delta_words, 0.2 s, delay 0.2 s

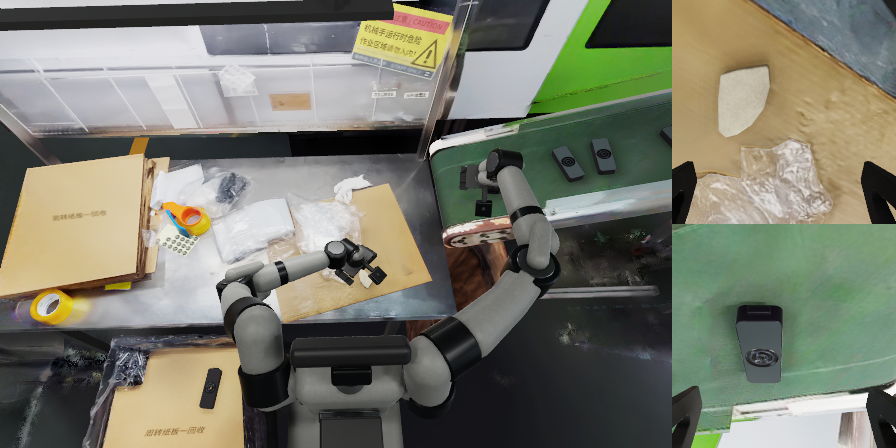R 427 914 683, 33 85 41, -94 25 24, 89. L 55 1185 517, 8 99 -6, -66 1 -75, 89. Camera 1290, -1 86 51, 100 1 0

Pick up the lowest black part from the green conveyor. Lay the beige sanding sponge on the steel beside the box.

R right 8 down 5 away 6 cw 1 open 1 L right 14 down 4 away 7 cw 3 tipleft 1 open 1
